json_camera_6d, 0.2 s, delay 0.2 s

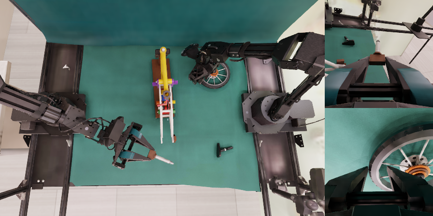R 202 -138 823, 15 41 90, 79 -60 14, 34. L -42 155 560, 91 41 8, -32 82 -48, 27. Camera 793, 2 -22 -97
{"right": {"position": [0.202, -0.138, 0.823], "rotation": [-0.599, -0.686, 0.413, 0.787, -0.600, 0.145], "gripper": 0.034}, "left": {"position": [-0.042, 0.155, 0.560], "rotation": [0.262, -0.408, -0.874, -0.321, 0.818, -0.478], "gripper": 0.027}}

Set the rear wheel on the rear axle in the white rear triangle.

{"right": {"position": [0.199, -0.135, 0.823], "rotation": [-0.607, -0.680, 0.411, 0.780, -0.608, 0.147], "gripper": 0.034}, "left": {"position": [-0.042, 0.155, 0.560], "rotation": [0.261, -0.408, -0.875, -0.321, 0.818, -0.477], "gripper": 0.000}}
